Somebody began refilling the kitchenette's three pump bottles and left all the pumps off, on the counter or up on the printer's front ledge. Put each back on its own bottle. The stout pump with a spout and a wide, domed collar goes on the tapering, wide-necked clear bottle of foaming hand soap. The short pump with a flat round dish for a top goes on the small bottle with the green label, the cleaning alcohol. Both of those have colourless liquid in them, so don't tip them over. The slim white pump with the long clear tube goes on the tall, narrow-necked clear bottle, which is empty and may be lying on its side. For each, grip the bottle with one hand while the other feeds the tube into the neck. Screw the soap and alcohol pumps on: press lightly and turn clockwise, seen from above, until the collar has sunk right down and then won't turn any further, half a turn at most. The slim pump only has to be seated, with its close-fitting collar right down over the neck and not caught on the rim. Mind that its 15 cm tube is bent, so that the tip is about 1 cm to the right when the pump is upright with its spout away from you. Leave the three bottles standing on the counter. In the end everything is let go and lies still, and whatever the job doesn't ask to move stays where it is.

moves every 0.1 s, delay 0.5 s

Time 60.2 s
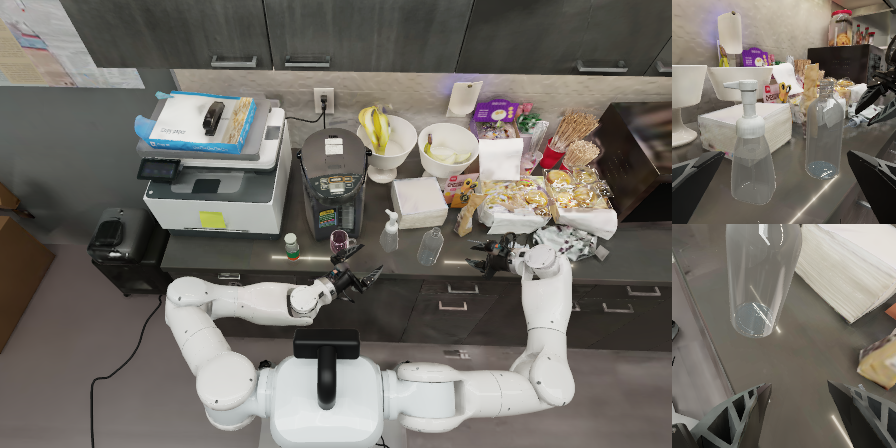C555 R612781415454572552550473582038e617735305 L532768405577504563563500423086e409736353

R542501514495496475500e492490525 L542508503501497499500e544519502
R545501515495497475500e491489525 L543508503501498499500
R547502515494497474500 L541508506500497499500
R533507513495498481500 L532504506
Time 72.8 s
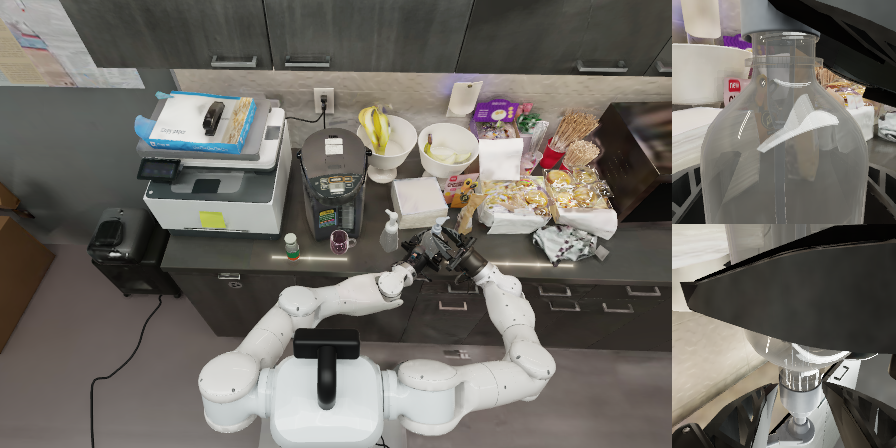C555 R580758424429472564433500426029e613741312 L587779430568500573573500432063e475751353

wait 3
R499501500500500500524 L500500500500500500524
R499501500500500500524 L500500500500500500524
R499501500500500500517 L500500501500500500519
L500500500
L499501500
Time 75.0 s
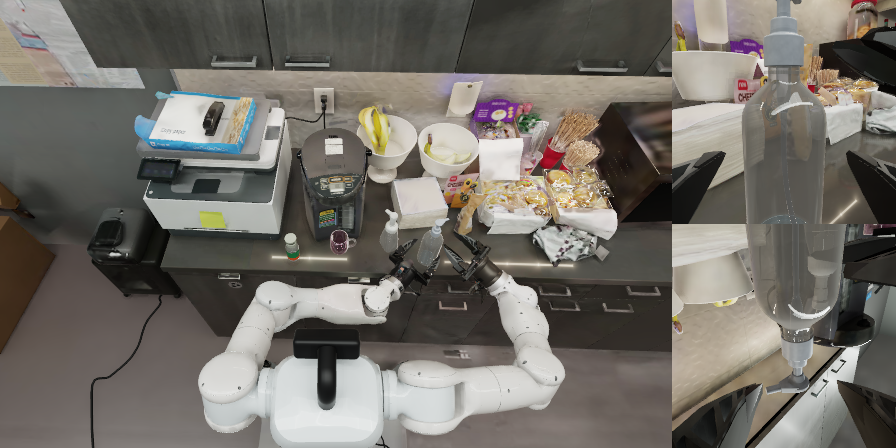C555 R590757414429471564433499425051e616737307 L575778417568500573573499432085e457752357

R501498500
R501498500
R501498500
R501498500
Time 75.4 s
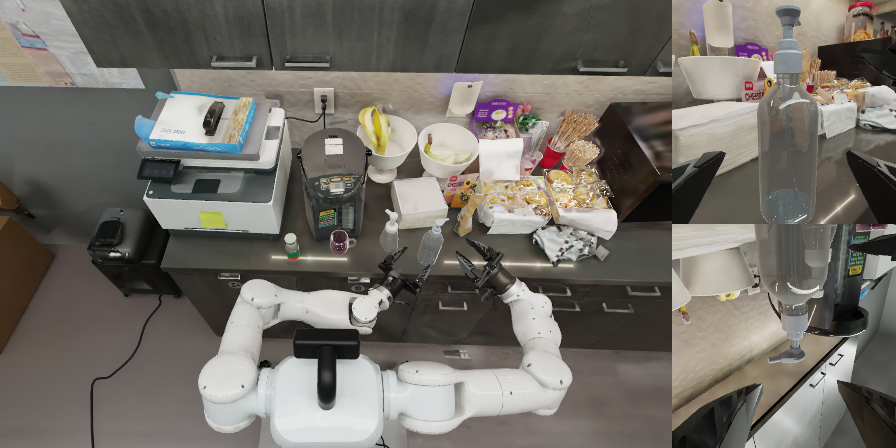C555 R597756408429472564433500426051e617735304 L566777409568500573573499432085e448752358

hold
hold
hold
hold
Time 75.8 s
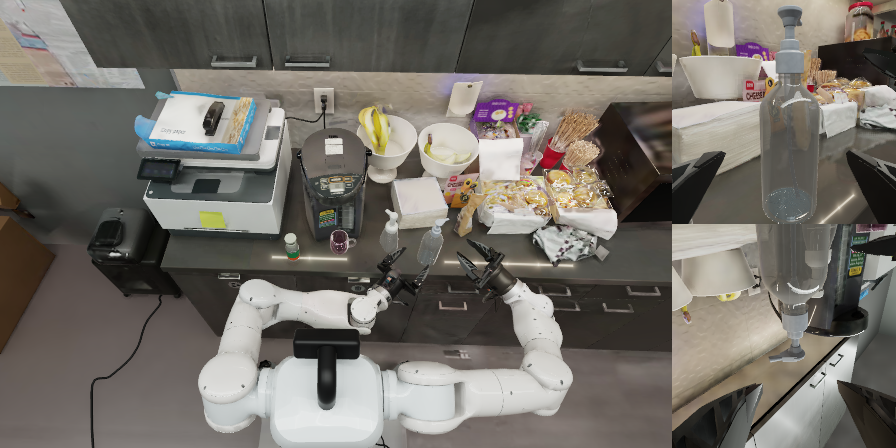C555 R597756408429472564433500426051e617734304 L566777409568500573573499432085e447752358

hold
hold
hold
hold
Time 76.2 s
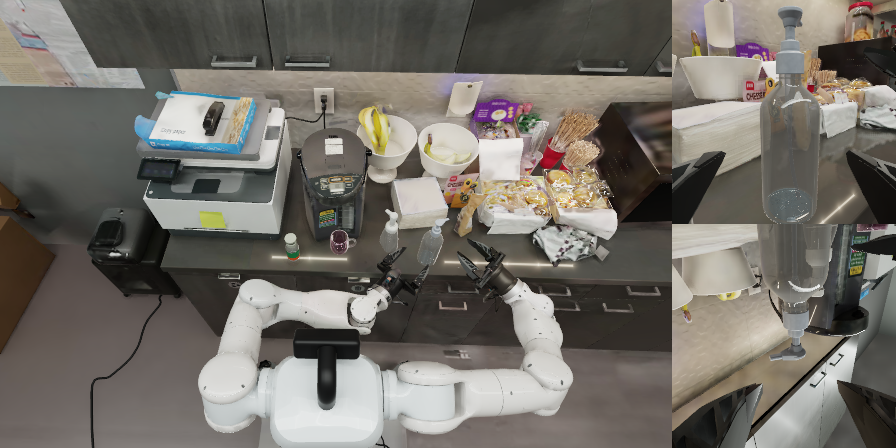C555 R598755408429472564433500426051e618734304 L566777409568500573573500432085e447752358

hold
hold
hold
hold
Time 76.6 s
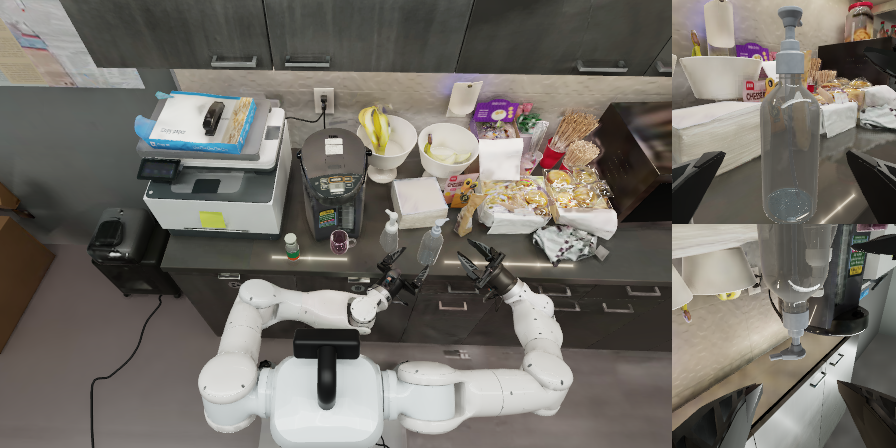C555 R598755408429472564433500426051e618734304 L566777409568500573573500432085e447752358

done
